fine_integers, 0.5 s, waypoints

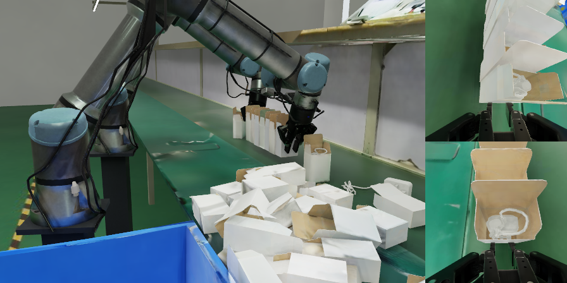R 622 71 55, -9 37 -93, 97 26 1, 26. L 546 370 54, -21 -46 -87, -90 -25 35, 26. Camera 274 -1121 364, 7 97 -23, 100 -7 0
62222,7059,5460,-17135,-22362,-3422,2599,54565,36966,5357,21411,-15155,1311,2630

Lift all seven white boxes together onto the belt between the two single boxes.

62261,7422,2532,-17112,-22241,-3447,2614,54951,36582,2416,21341,-15294,1430,2649
